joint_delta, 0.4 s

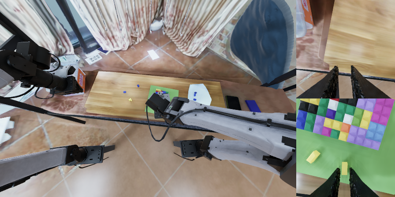R joints 52 89 46 -37 15 50, 207 -122 22, 32 -3 -95, -1 -100 3, 17. L joints 4 86 71 -63 8 -3, 304 311 135, 22 -12 -97, 8 -99 14, 21. Camera 60 -23 555, 40 -4 -92, -5 -100 2

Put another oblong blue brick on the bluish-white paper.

R508476631357506500499 L500500500500500500501
